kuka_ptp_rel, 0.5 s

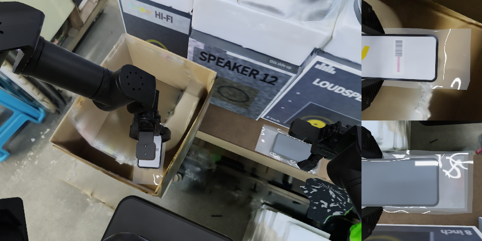R joints -46 -41 63 -69 19 26 71, 510 -306 40, 0 0 -100, 100 0 0, 80. L joints 77 139 37 -109 -10 0 -46, 341 200 84, 1 0 -100, -34 94 0, 74. Camera 164 16 913, 31 13 -94, 40 -92 0

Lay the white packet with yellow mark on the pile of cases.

R: PTP_REL {A1 -0.03, A2 -1.73, A3 -0.45, A4 -3.89, A5 -0.34, A6 1.29, A7 1.79}
R: GRIP(90.2)
L: PTP_REL {A1 -1.98, A2 -1.62, A3 0.17, A4 -1.70, A5 0.22, A6 -0.63, A7 -0.78}
L: GRIP(61.7)
